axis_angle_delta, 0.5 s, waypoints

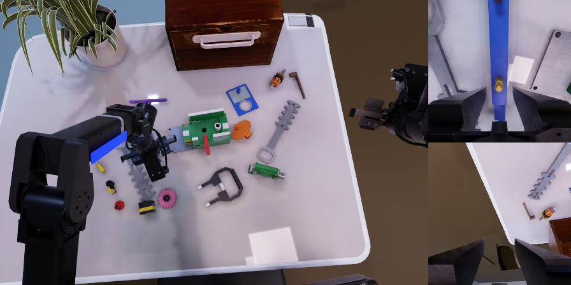R 358 -423 279, 46 -23 -86, 39 92 -4, 41. L 425 136 17, -7 0 -100, 22 -98 -1, 41. Camera 206 -40 759, 30 -3 -95, -16 -99 -2

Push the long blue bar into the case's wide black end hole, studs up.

right position: 0.0 0.0 0.0; rotation: 0.99 -0.12 -0.08 0.1; gripper: 4.0
left position: -0.1 0.1 1.8; rotation: -0.20 0.46 0.87 1.1; gripper: 0.9
